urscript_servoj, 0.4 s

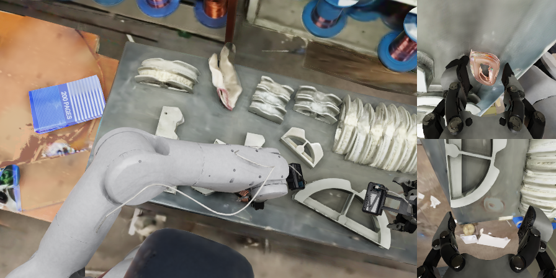R joints 71 -64 -99 -89 -42 -51 -23, 433 -399 259, 9 13 -99, 99 7 10, 107. L joints 145 103 -139 -79 -49 3 -53, 346 -80 138, -6 -3 -100, -87 -49 7, 51. Camera 200 -4 1213, 22 9 -97, 37 -93 0
servoj([1.2409, -1.1112, -1.7310, -1.5514, -0.7413, -0.8927, -0.4065]) # right
rq_move(28) # right
servoj([2.5359, 1.7961, -2.4297, -1.3751, -0.8567, 0.0557, -0.9336]) # left
rq_move(148) # left

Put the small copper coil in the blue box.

rq_move(25) # right
servoj([2.5669, 1.7698, -2.4650, -1.3795, -0.8060, 0.0776, -0.9538]) # left
rq_move(255) # left
